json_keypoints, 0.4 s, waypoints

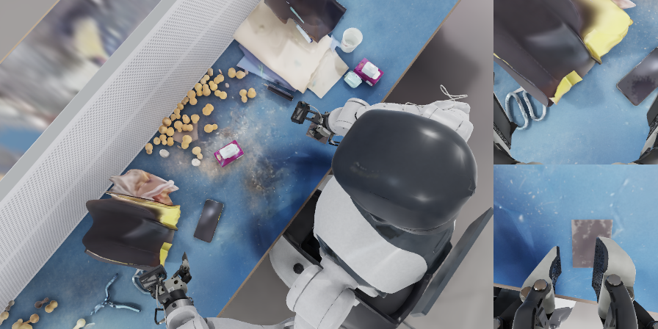R 252 -193 98, 32 8 -95, 21 -98 -1, 30. L 352 456 217, 75 -30 -58, -38 -92 -2, 121. Camera 231 215 1411, 9 -12 -99, -79 -62 0
{"right": {"points": [214.6, -202.7, 211.2, 247.3, -168.7, 98.1, 257.7, -217.6, 97.4]}, "left": {"points": [261.5, 491.5, 287.5, 325.3, 390.8, 215.9, 378.8, 520.8, 218.7]}}

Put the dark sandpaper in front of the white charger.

{"right": {"points": [206.4, -195.4, 159.6, 219.0, -167.2, 41.2, 230.2, -214.2, 41.0]}}
